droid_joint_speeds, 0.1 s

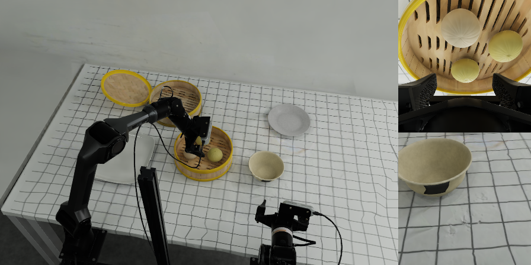R joints 1 1 2 -7 27 9, 168 -306 120, 90 -3 -43, -3 -100 0, 100. L joints -32 120 -97 -29 56 74, 379 -25 99, 4 -49 -87, 100 0 5, 81. Camera -411 -153 1137, 63 11 -77, 18 -98 0

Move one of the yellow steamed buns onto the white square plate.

[0.00, 0.00, 0.00, 0.00, 0.00, 0.00, 0.00, -0.01, 0.09, -0.12, -0.01, 0.04, 0.07, 0.20]
